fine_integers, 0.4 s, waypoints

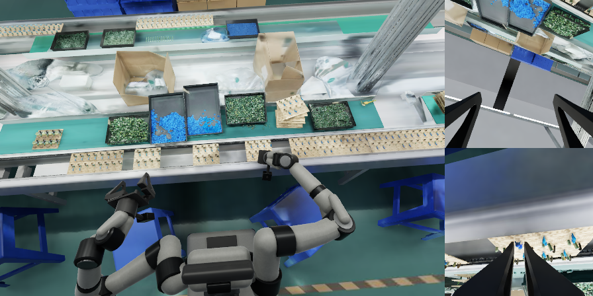R 480 -265 10, 43 -6 -90, 19 98 2, 12. L 279 256 376, 92 1 -39, -14 94 -32, 89. Camera 38 -25 1090, 43 -2 -90, -7 -100 -2
48048,-26451,957,2634,26779,-260,1232,27941,25608,37642,-3560,19478,-2241,8934

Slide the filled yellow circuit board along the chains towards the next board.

49866,-29075,3537,10411,27778,1565,1318,27941,25608,37642,-3560,19478,-2241,8928
